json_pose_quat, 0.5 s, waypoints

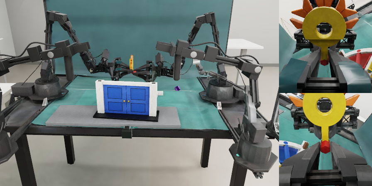R 36 -9 123, 0 100 0, 86 0 51, 14. L 26 10 140, 0 -100 0, -87 0 -50, 10. Camera -1175 -92 477, 93 4 -36, 5 -100 0
{"right": {"position": [0.036, -0.009, 0.123], "rotation": [0.352, -0.349, -0.613, -0.615], "gripper": 0.014}, "left": {"position": [0.026, 0.010, 0.140], "rotation": [0.353, 0.353, -0.614, 0.611], "gripper": 0.010}}

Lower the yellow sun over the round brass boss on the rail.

{"right": {"position": [0.037, -0.009, 0.124], "rotation": [0.353, -0.348, -0.613, -0.615], "gripper": 0.000}, "left": {"position": [0.027, 0.010, 0.141], "rotation": [0.352, 0.355, -0.612, 0.613], "gripper": 0.038}}
